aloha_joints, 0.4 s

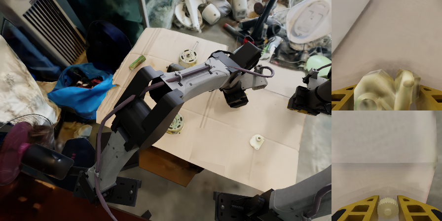R joints -25 116 78 -48 0 -10, 351 -392 14, 9 -3 -100, -26 -97 0, 17. L joints -44 137 109 -37 14 25, 378 -186 21, 14 -46 -87, -95 -31 1, 50. Camera 61 0 601, 36 11 -93, 14 -99 -6
[-0.765, 2.390, 1.905, -0.639, 0.249, 0.436, 0.53, -0.440, 2.016, 1.367, -0.838, -0.005, -0.175, 0.18]

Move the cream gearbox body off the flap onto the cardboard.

[-0.733, 2.184, 1.698, -0.633, 0.232, 0.409, 0.41, -0.451, 1.813, 1.238, -0.905, -0.004, -0.182, 0.03]
